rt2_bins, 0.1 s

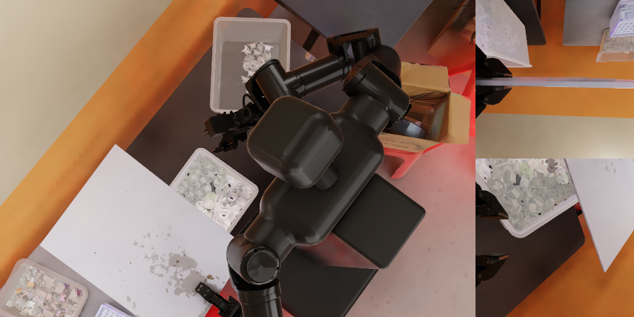R 292 24 179, 33 55 -77, 86 -51 0, 47. L 57 369 184, 100 3 1, -1 1 100, 9. Camera 28 244 2018, 9 -12 -99, -79 -62 0

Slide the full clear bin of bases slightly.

0 130 134 129 127 127 134 146 128 130 128 128 128 128 255
